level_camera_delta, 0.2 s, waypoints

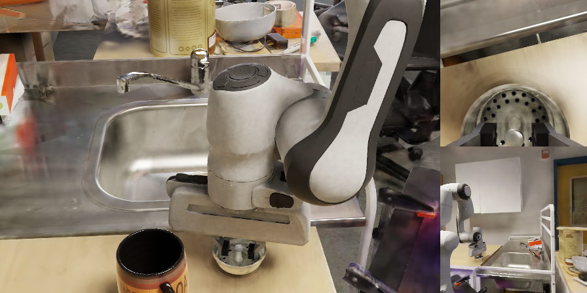R 27 568 596, 0 100 0, 98 0 -18, 30. Camera 751, 0 54 84, 100 0 0

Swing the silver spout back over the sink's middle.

R499500500500500500499
